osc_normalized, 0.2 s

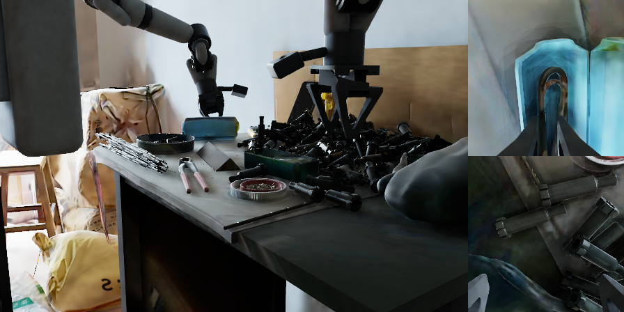R 339 -294 115, 0 0 -100, 42 91 0, 75. L 505 295 29, 2 -38 -92, -46 -82 33, 12. Camera -178 -750 210, 57 80 -20, 82 -58 0

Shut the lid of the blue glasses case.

[0.000, 0.000, 0.000, 0.000, 0.000, 0.000, -0.69, -0.034, 0.029, 0.092, 0.040, -0.012, -0.007, 0.73]
